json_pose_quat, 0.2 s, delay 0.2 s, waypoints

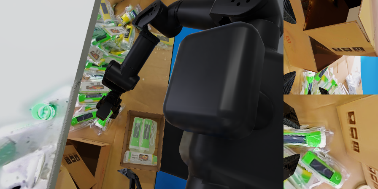R 383 47 77, 26 41 -88, 96 -21 18, 57. L 224 301 260, 80 -13 -58, -14 -99 2, 95. Camera 156 101 1065, 7 -22 -97, -94 -33 0
{"right": {"position": [0.383, 0.047, 0.077], "rotation": [0.077, -0.742, -0.622, -0.237], "gripper": 0.057}, "left": {"position": [0.224, 0.301, 0.260], "rotation": [0.043, 0.887, -0.058, 0.455], "gripper": 0.095}}

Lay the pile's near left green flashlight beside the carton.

{"right": {"position": [0.387, 0.045, 0.067], "rotation": [0.076, -0.742, -0.622, -0.236], "gripper": 0.058}, "left": {"position": [0.225, 0.301, 0.260]}}
